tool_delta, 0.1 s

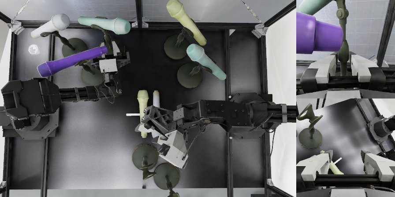R 2 630 -63, -65 69 -32, -73 -44 52, 64. L -150 781 300, -14 2 99, 99 4 14, 24. Camera 927, 1 100 8, 100 -1 0

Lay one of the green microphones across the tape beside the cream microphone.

R476497476499498501501 L507529463479501499476
